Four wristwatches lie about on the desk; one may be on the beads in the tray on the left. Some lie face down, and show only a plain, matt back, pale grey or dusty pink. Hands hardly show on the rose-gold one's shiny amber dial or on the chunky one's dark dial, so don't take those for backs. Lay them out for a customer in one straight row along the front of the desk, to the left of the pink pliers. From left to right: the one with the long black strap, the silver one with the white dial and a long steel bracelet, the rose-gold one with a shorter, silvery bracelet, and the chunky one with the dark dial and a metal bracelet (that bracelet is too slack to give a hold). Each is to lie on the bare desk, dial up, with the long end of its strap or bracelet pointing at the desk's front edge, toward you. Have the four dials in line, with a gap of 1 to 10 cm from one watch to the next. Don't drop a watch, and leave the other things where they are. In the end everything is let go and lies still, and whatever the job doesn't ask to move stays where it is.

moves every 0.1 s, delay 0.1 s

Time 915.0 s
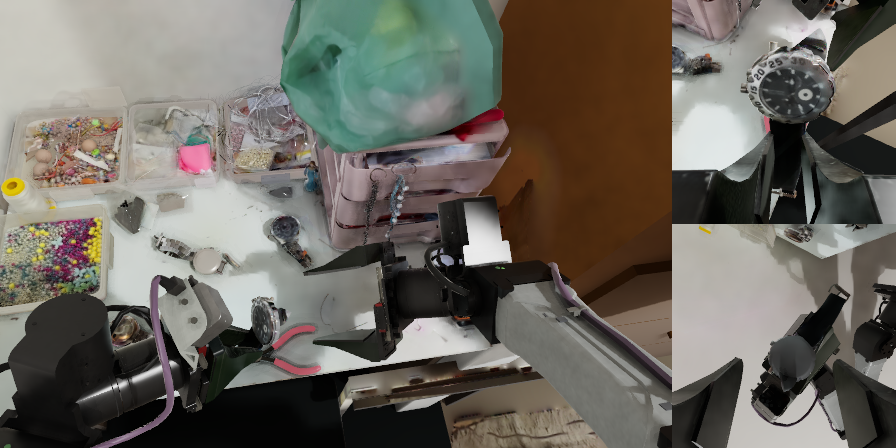C561 R506631291413548506518544412075 L488636282579536549557486419021

R490505495515498483500 L469506490486490509490
R488506495517496480500 L464505492485487510490
R489505498518495479500 L460507492484485512490
R490502504520495479500 L457513491482483513490
R491499507521494480500 L456515489480483513490
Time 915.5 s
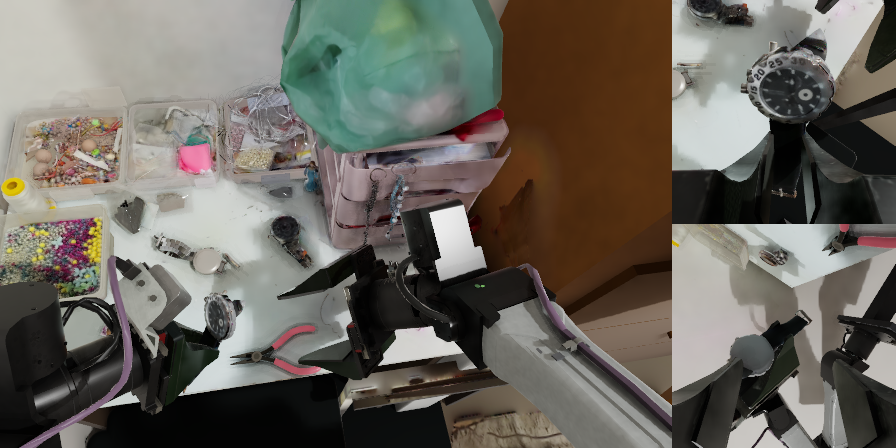C561 R501634286424565509536552423075 L476635282567551554570480432021

R491497507522493480500 L455516489480483513490
R491497508522492480500 L455517489479483513490
R490497509521491480486 L456519488478483514490
R489498510520490480486 L456519488478483514490
R489501510519489480491 L456518488478483514490
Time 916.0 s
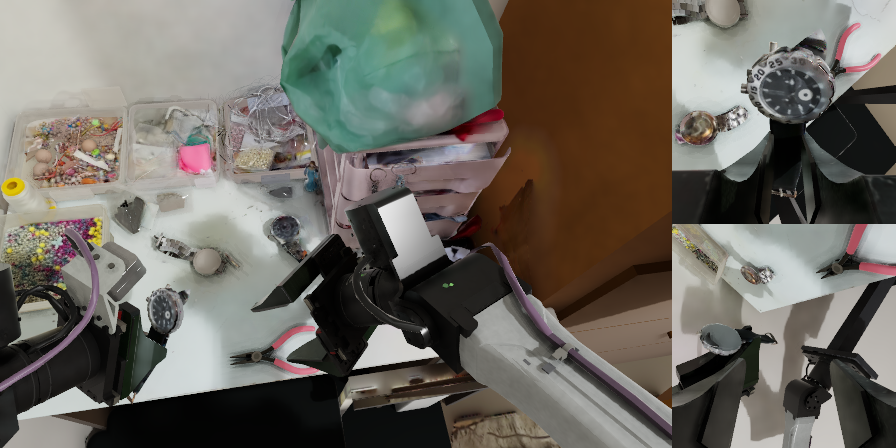C561 R496634286439578515559558443061 L460638282547570554586478454021

R489503510518488480500 L455518487478482513490
R488503511517487480500 L455518486478482513490
R487501513517486480500 L455517486478482513490
R486501515517484481500 L456517485478482513490
R487502516517483481500 L456517485478481513490
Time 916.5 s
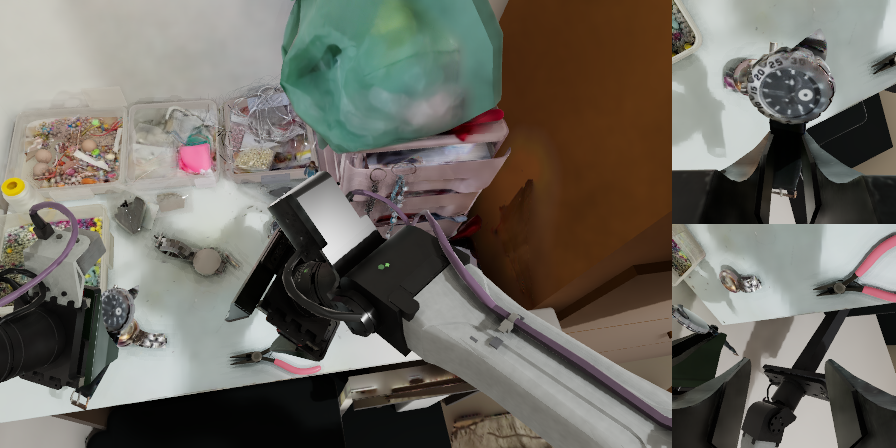C561 R489635287453587518580550467061 L444643283526586544596483478021

R488503519516482481500 L457517484477481513490
R488503521515482481500 L457517483477480512490
R490504524515481481500 L458518486478482512490
R492505526515480481500 L458519488480483512490
R496506530514479480500 L461522489482485510490
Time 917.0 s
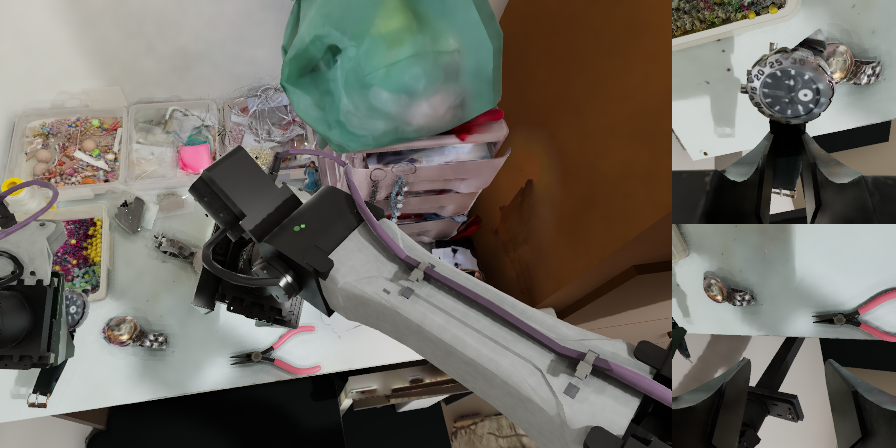C561 R483636293465591521593537493061 L430648284508595531600492499021

R498506534514479480500 L463525489485487508490
R502507538514478481500 L473526485487490505490
R507509540514478481500 L482527485490493504490
R513511544513478481500 L490523488493496503490
R516511548513479482500 L495522487494497503490
